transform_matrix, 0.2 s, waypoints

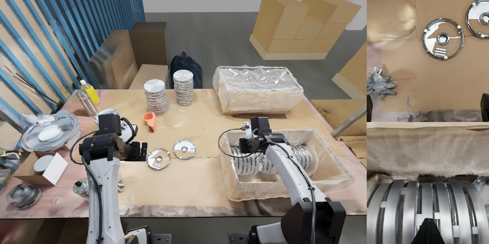R 370 -236 181, 47 -3 -88, 0 -100 3, 0. L 275 271 297, 46 -1 -89, -3 -100 0, 98. Camera -43 69 838, 66 0 -75, -1 -100 0
right matrix: 0.882 0.004 0.470 0.370 0.018 -0.999 -0.027 -0.236 0.470 0.032 -0.882 0.181; gripper: 0.000
left matrix: 0.889 -0.032 0.458 0.275 -0.029 -0.999 -0.014 0.271 0.458 0.000 -0.889 0.297; gripper: 0.098

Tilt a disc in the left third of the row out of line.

right matrix: 0.881 0.012 0.473 0.368 0.014 -1.000 0.000 -0.234 0.473 0.006 -0.881 0.176
left matrix: 0.888 -0.032 0.459 0.275 -0.029 -0.999 -0.014 0.271 0.459 -0.001 -0.888 0.297
